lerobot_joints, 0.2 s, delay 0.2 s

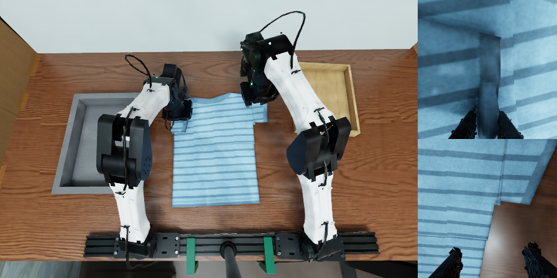R joints 21 138 136 -89 0 7, 435 -95 130, -1 -1 -100, 21 -98 0, 41. L joints -10 128 95 -50 10 -6, 437 149 22, 8 -19 -98, -7 -98 18, 12. Camera 64 35 799, 35 3 -94, 1 -100 -3
{"right_j1.pos": 21.0, "right_j2.pos": 137.8, "right_j3.pos": 136.3, "right_j4.pos": -88.9, "right_j5.pos": 0.5, "right_j6.pos": 7.2, "right_grip.pos": 45, "left_j1.pos": -9.8, "left_j2.pos": 128.5, "left_j3.pos": 94.6, "left_j4.pos": -50.1, "left_j5.pos": 9.8, "left_j6.pos": -5.5, "left_grip.pos": 13}

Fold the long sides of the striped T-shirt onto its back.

{"right_j1.pos": 21.0, "right_j2.pos": 137.8, "right_j3.pos": 136.3, "right_j4.pos": -88.9, "right_j5.pos": 0.5, "right_j6.pos": 7.2, "right_grip.pos": 47, "left_j1.pos": -9.4, "left_j2.pos": 123.7, "left_j3.pos": 93.9, "left_j4.pos": -53.7, "left_j5.pos": 9.3, "left_j6.pos": -6.1, "left_grip.pos": 11}
